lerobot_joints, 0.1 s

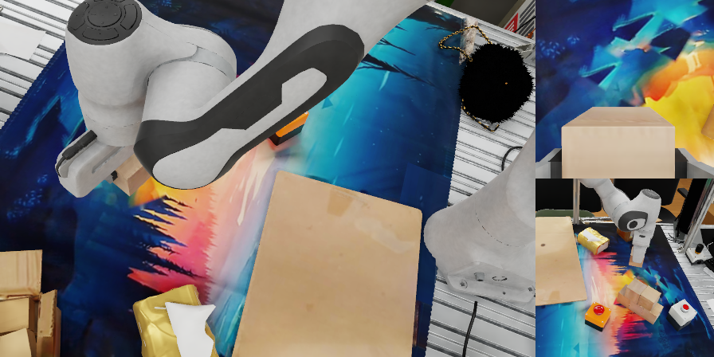R joints 8 26 5 -117 -6 144 81, 585 141 119, 3 -1 -100, -31 -95 0, 58. Camera 372 437 737, 1 -49 -87, -93 -32 17
{"j1.pos": 8.3, "j2.pos": 26.2, "j3.pos": 5.5, "j4.pos": -117.2, "j5.pos": -5.9, "j6.pos": 144.2, "j7.pos": 80.9, "grip.pos": 75}

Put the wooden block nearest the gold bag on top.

{"j1.pos": 6.1, "j2.pos": 19.9, "j3.pos": 5.0, "j4.pos": -120.4, "j5.pos": -2.7, "j6.pos": 140.1, "j7.pos": 81.6, "grip.pos": 22}
